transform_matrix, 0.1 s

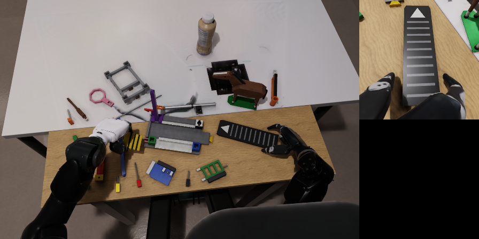R 444 -255 21, 29 57 -77, 91 -40 5, 73, tips 0 73 174, -2 158 178, -14 100 120, -32 100 119, -50 102 118. L 453 201 70, -6 -25 -97, 98 -22 0, 51, tips -2 90 167, -6 153 175, 7 102 116, 26 106 115, 44 111 111. Camera 117 64 872, 44 -3 -90, -8 -100 0
right matrix: 0.284 0.914 0.290 0.444 0.715 -0.403 0.571 -0.255 0.638 0.045 -0.768 0.021; gripper: 0.073; thumb: 0.000 0.073 0.174; index: -0.002 0.158 0.178; middle: -0.014 0.100 0.120; ring: -0.032 0.100 0.119; little: -0.050 0.102 0.118
left matrix: 0.212 0.976 -0.056 0.453 0.942 -0.219 -0.254 0.201 -0.260 0.001 -0.966 0.070; gripper: 0.051; thumb: -0.002 0.090 0.167; index: -0.006 0.153 0.175; middle: 0.007 0.102 0.116; ring: 0.026 0.106 0.115; little: 0.044 0.111 0.111

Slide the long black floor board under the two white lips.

right matrix: 0.282 0.913 0.294 0.446 0.716 -0.404 0.568 -0.253 0.638 0.050 -0.768 0.020; gripper: 0.078
left matrix: 0.211 0.976 -0.056 0.453 0.942 -0.218 -0.255 0.201 -0.261 0.001 -0.965 0.070; gripper: 0.003
